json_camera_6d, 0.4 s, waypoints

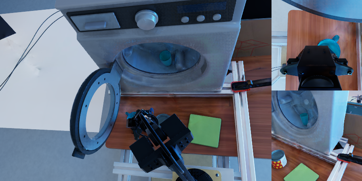R -2 126 819, -22 24 95, 6 -96 26, 28. Camera 824, -23 -38 -90
{"arm": {"position": [-0.002, 0.126, 0.819], "rotation": [-0.974, -0.112, -0.197, 0.059, -0.964, 0.258], "gripper": 0.028}}

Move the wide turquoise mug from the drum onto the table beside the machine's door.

{"arm": {"position": [0.001, 0.108, 0.765], "rotation": [-0.972, -0.108, -0.207, 0.055, -0.967, 0.249], "gripper": 0.050}}
